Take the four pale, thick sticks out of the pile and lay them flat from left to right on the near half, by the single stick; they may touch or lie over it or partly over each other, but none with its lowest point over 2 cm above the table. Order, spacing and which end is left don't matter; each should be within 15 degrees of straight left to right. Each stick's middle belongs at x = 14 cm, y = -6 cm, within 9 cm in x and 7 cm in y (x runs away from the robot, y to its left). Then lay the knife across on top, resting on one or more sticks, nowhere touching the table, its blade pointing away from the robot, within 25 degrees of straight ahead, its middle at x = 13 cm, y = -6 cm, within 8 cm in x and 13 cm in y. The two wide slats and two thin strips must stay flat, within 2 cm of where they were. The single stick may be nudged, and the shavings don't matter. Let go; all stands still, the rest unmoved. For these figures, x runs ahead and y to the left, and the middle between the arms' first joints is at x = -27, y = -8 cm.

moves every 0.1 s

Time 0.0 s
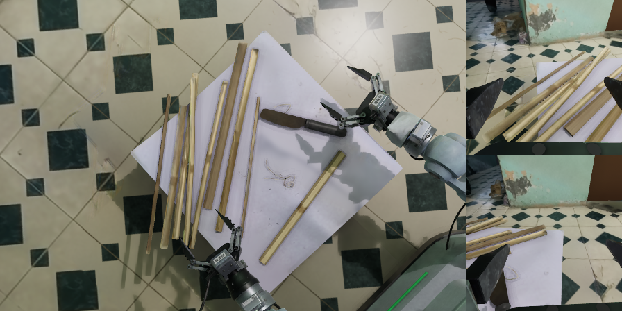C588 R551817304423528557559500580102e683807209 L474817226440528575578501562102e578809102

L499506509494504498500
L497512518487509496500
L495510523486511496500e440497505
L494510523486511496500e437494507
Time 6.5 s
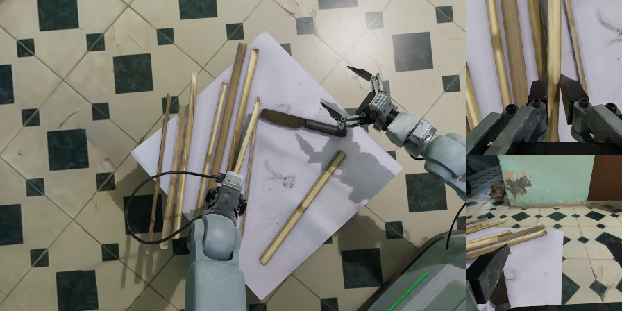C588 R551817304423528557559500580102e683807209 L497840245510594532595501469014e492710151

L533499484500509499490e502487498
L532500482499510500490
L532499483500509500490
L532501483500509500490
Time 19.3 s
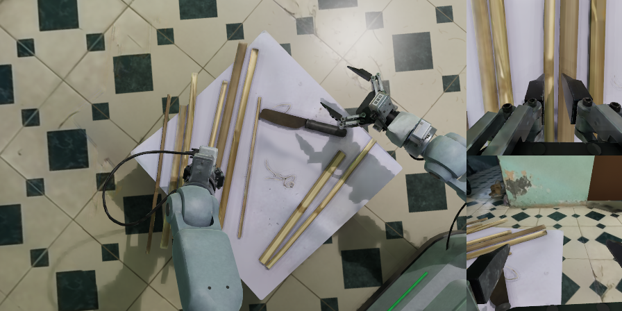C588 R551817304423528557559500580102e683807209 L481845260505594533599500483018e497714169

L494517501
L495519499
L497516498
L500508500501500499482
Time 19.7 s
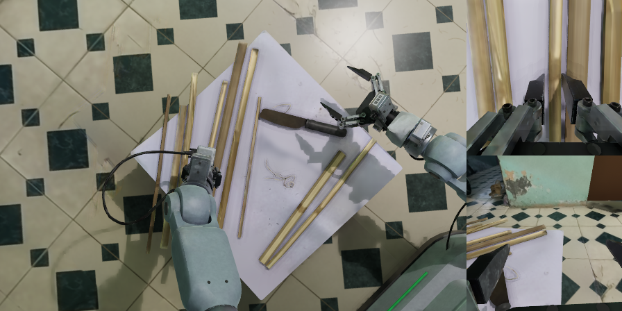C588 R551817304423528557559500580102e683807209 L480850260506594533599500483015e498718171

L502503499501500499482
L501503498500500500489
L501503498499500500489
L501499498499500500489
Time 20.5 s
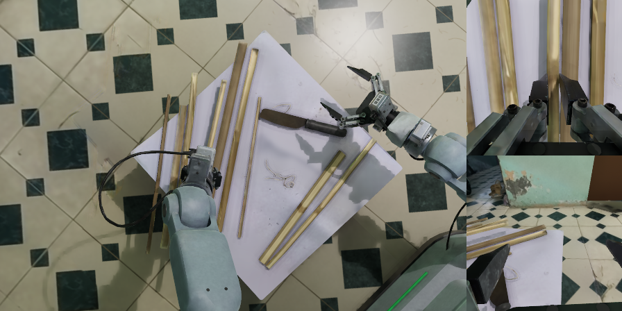C588 R551817304423528557559500580102e683807209 L480841260505594533599500483012e497712168

L500490501e497497493
L503502499
L502501499
hold
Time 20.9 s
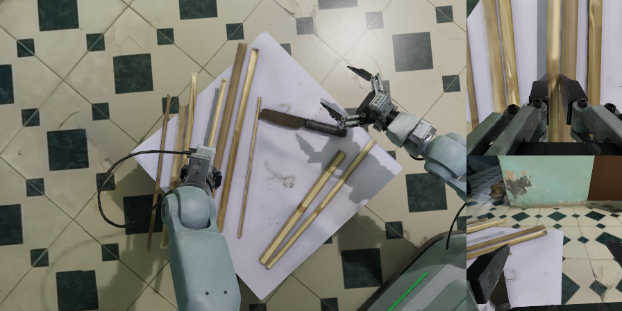C588 R551817304423528557559500580102e683807209 L480840260506594533599500483012e497711167

hold
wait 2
L511500493500503500490
L522500487500506500490
L531501482500507499490
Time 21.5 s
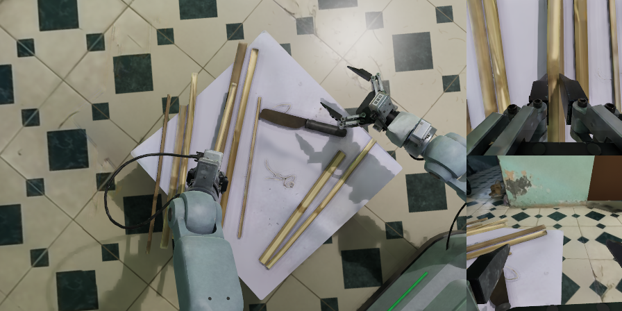C588 R551817304423528557559500580102e683807209 L486840257507594533598500478012e496709164

L533501480500508499490
L534501480499508500490
L534500480499508500490
L535500480500508499490
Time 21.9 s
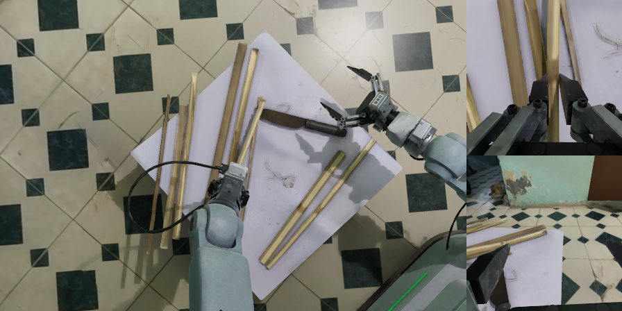C588 R551817304423528557559500580102e683807209 L499840249511594532594500467012e496705160

L533501479500507499490
L533501479500508499490
L534500480500508500490e497498487
L533500480500507500490e496499487
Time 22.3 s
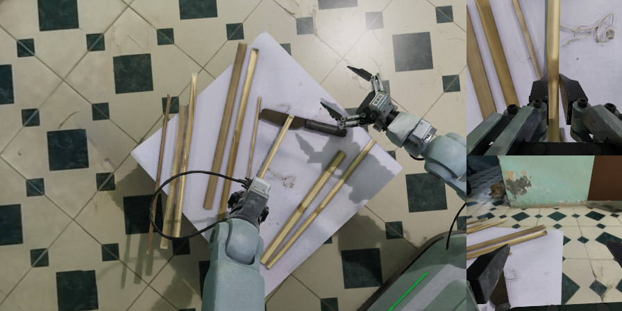C588 R551817304423528557559500580102e683807209 L511840241514594531590501457012e495703156

L536501481500508499490
L535502481500508499490
L533503480499507499490
L520502487499504499490
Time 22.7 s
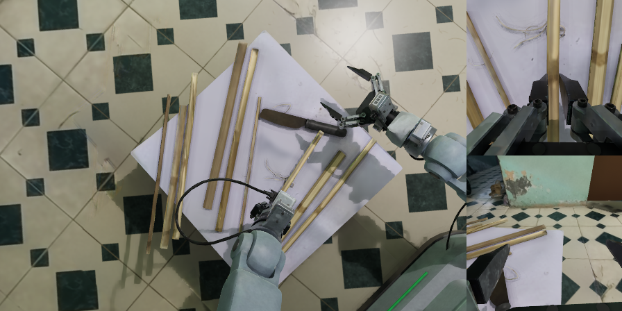C588 R551817304423528557559500580102e683807209 L524841234517594529586500448012e494702154

L516505490500504500490e497505496
L515508490500504500490e497508497
L521510488499504499490
L516508491500504500490
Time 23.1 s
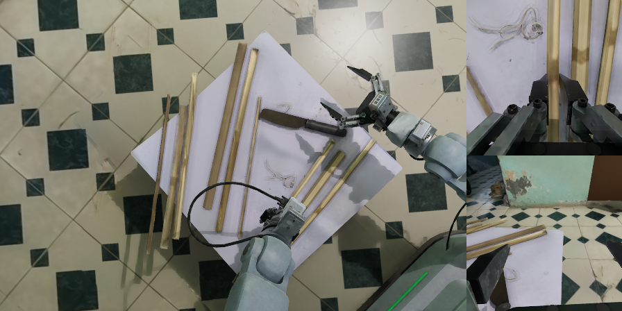C588 R551817304423528557559500580102e683807209 L529843231518594528583501444012e494704153

L513506493500503499490
L508507495
L503509497
L502509498
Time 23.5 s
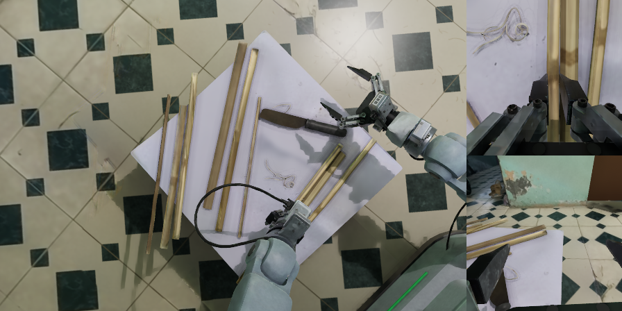C588 R551817304423528557559500580102e683807209 L532846229520594528582500442012e493705154

L501509498
L501508499
L501508499
L500505499500501500514
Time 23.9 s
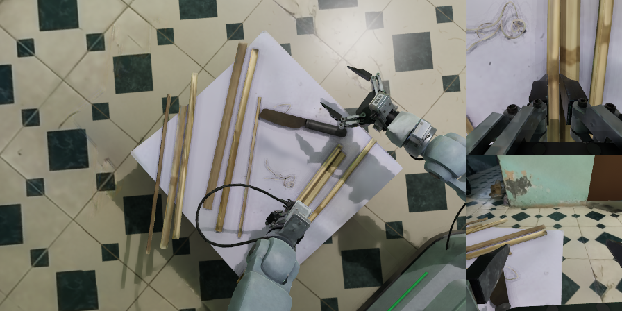C588 R551817304423528557559500580102e683807209 L533849229520594528582500442013e493707155

L500503499500501500507
L500502499
hold
hold
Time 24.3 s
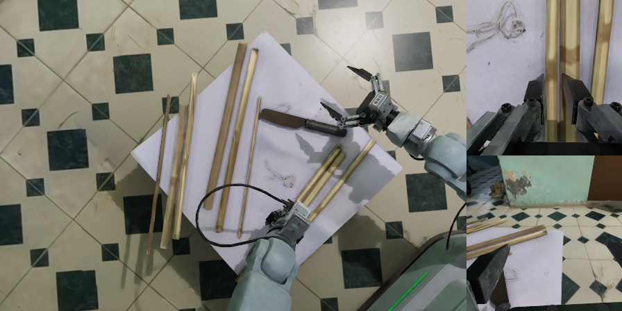C588 R551817304423528557559500580102e683807209 L533849229520594528581500442019e493707155

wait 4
L496486502500499500500
L492472504500498500500
L481473512500495500500
L474482517501494500500
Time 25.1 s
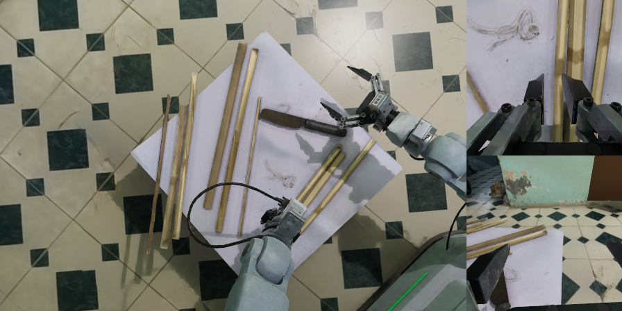C588 R551817304423528557559500580102e683807209 L528842231519594528584499445019e494703153

L468487519501493501500
L467491519500492501505
L466495520500493500505e498506499
L466497520501493500500e498508500
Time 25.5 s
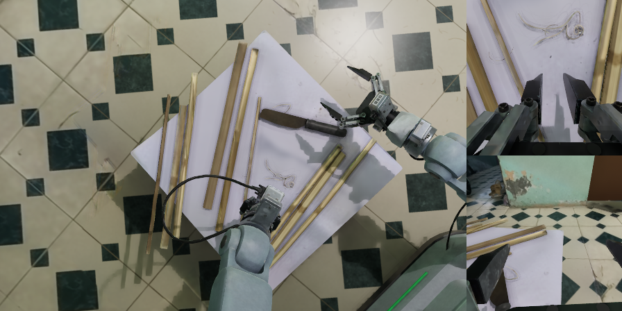C588 R551817304423528557559500580102e683807209 L515839238516594530589499454023e494703153

L466499520501492501500
L467499519500492500500
L468499519500493500500
L466499519500492501500
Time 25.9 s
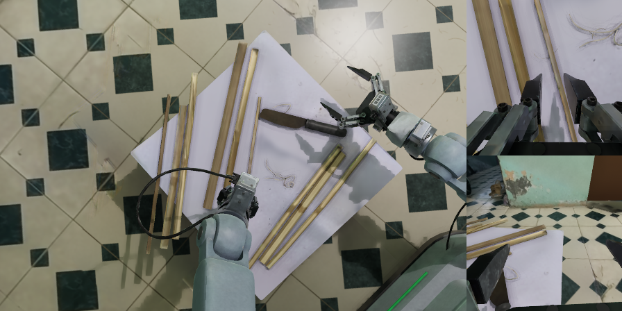C588 R551817304423528557559500580102e683807209 L502839245512594531593500463023e494706155

L467499519500492500500
L467499519501493500500
L466499519501492500500
L467499519500492500500
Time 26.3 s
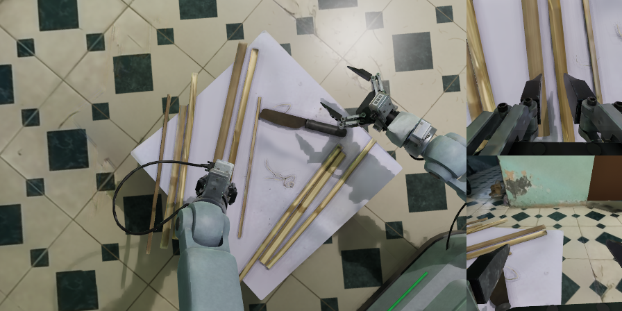C588 R551817304423528557559500580102e683807209 L489839252509594533596500473023e494710159

L467499519500493500500
L466499519500492500500
L468501517500492501500
L474501516501494501500
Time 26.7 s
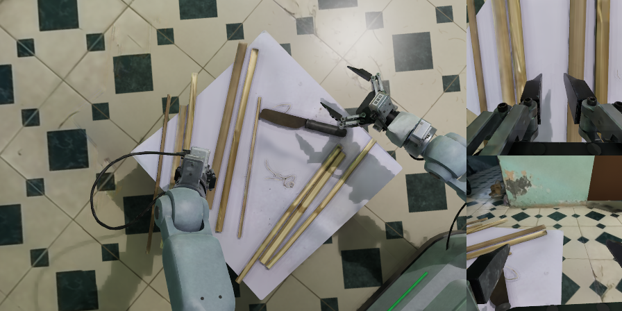C588 R551817304423528557559500580102e683807209 L476839259505594533599500483023e495714165

L480501512501495500500
L488500506
L492503505e505502511
L494506506500498499500e506504513
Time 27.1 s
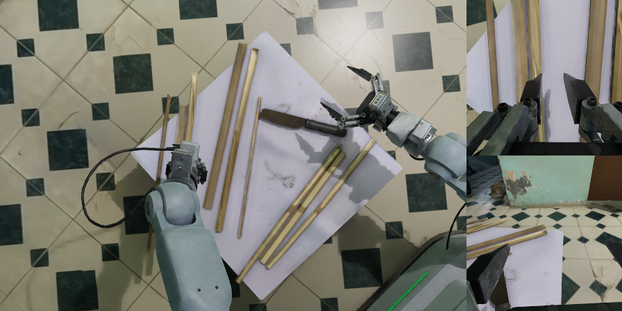C588 R551817304423528557559500580102e683807209 L471840263505594534599500487023e496717168

L490507503
L491506502
L493505503500498500500
L495504503
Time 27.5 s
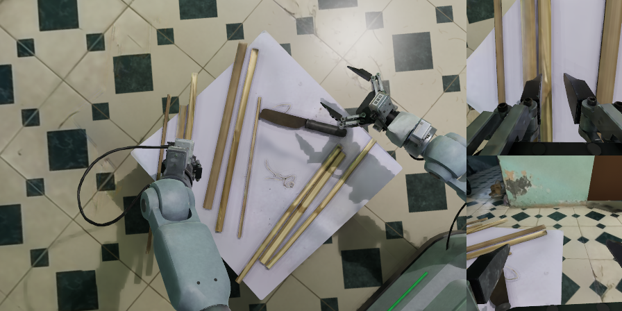C588 R551817304423528557559500580102e683807209 L468843264504594534599500489023e497719171

L495504503
L495504504500499500500
L497502502
hold
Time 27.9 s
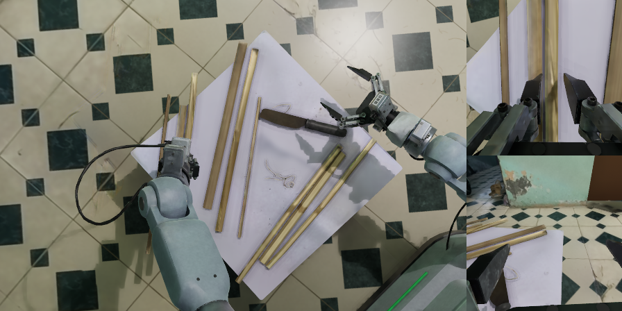C588 R551817304423528557559500580102e683807209 L467844264503594534599500490023e498721172

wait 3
L501503500
L503507500
L503514500
L503517501
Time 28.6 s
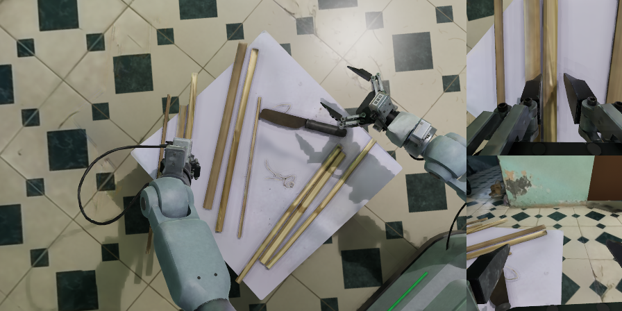C588 R551817304423528557559500580102e683807209 L467848264503594534600500490023e498723173

L501515501
L500511501
L499506501500500500477
L497504500500500500477
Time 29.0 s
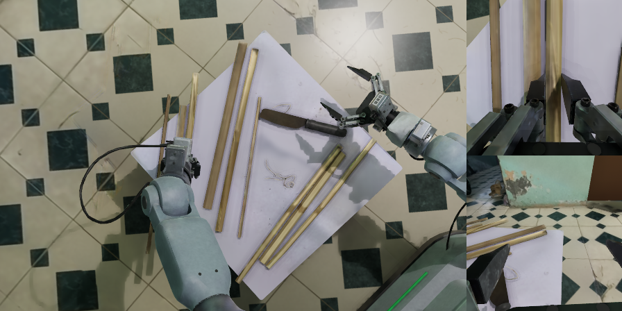C588 R551817304423528557559500580102e683807209 L467850265503594534600500490016e499726174

L498503499499500500486
L498503499499500500486
L499499498500500500486
L499496498
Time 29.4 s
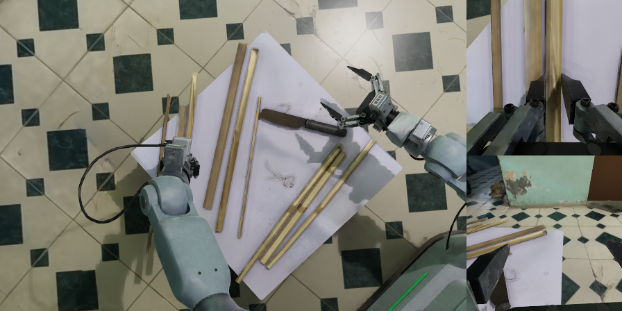C588 R551817304423528557559500580102e683807209 L467850265504594534600500491016e499726174

L500477498
L500460499
L498470502
L500490501
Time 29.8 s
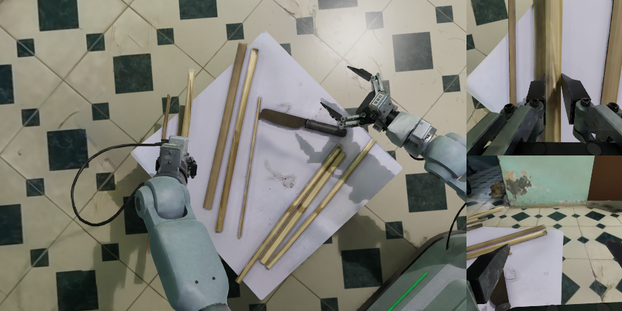C588 R551817304423528557559500580102e683807209 L466839265503594534600500491016e498719171

L503502498
L501501499
hold
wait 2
L509501494499502500490
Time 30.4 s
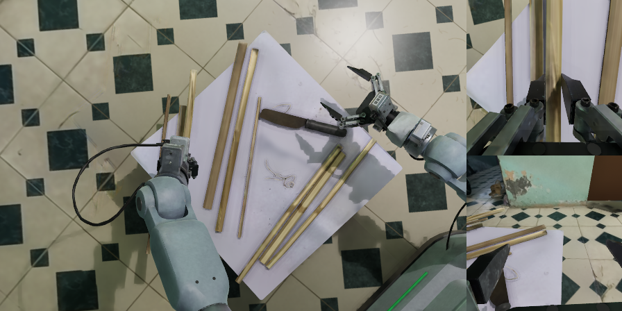C588 R551817304423528557559500580102e683807209 L467840265504594534600500490016e497718171

L518500489499505500490
L528500485500507500490
L532499483501508500490
L535500481500509500490
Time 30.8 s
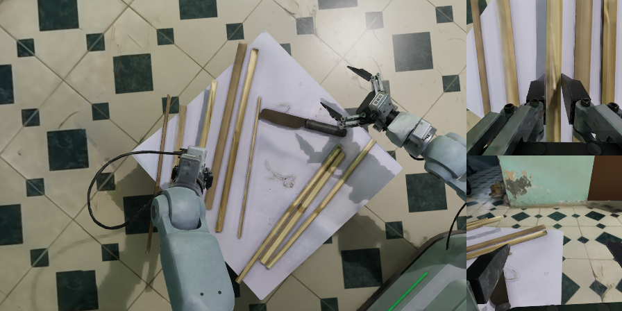C588 R551817304423528557559500580102e683807209 L477840258506594533598500481016e496713166

L535500482500509500490
L536499482500508499490
L535499481499508499490
L534499482500509500490
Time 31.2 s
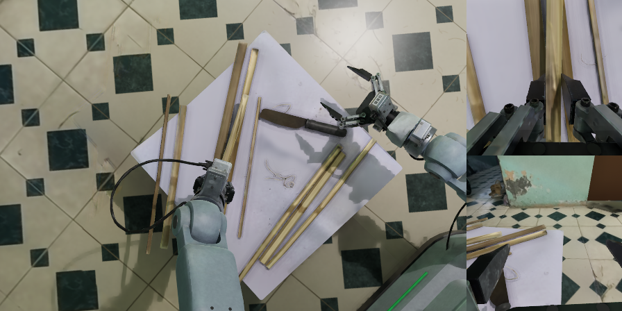C588 R551817304423528557559500580102e683807209 L490840251510594532595500470016e495708161

L534499483500509500490
L534500481500508499490
L534500482500508500490e497496486
L534500481500508500490e496497486
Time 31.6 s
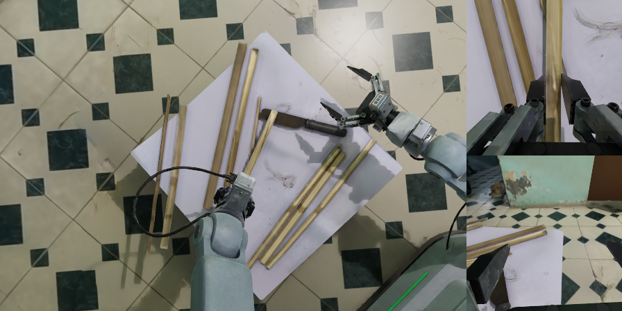C588 R551817304423528557559500580102e683807209 L503841244513594530591501459016e494705157

L537498484500509499490
L535499484501509499490
L534502482501508500490
L533504480500508500490
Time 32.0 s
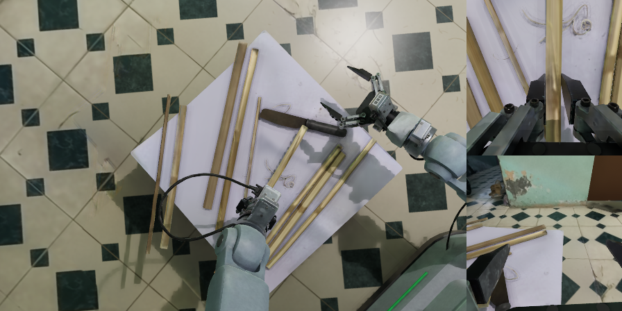C588 R551817304423528557559500580102e683807209 L516841237517594529586501449016e494703154

L522501489500505499490
L516505492500504499490e497507496
L515508492500504500490e496510497
L519510491500504499490
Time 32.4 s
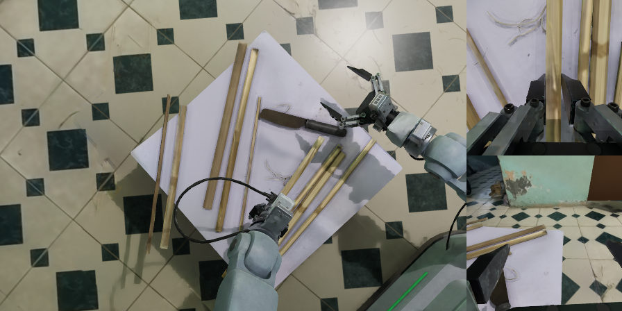C588 R551817304423528557559500580102e683807209 L523844233519594528582500443016e493705153

L516507494500504500490
L511506495
L507507497
L504508498
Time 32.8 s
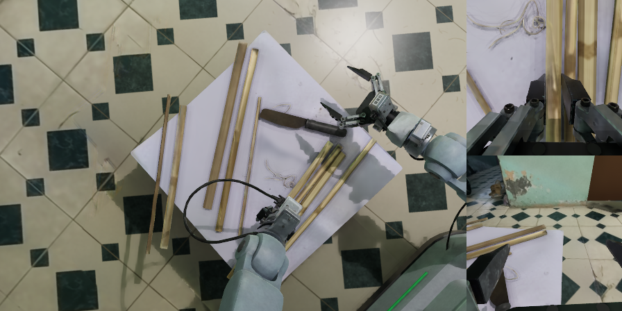C588 R551817304423528557559500580102e683807209 L527846231520594527581500441016e493707154

L502508500
L501507500
L500507500
L501507500
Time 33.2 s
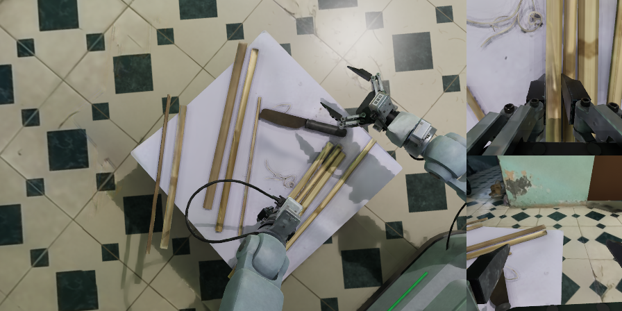C588 R551817304423528557559500580102e683807209 L528849231520594527581500441016e493709155

L500505501500501500514
L500502501500501500507
hold
Le498503497
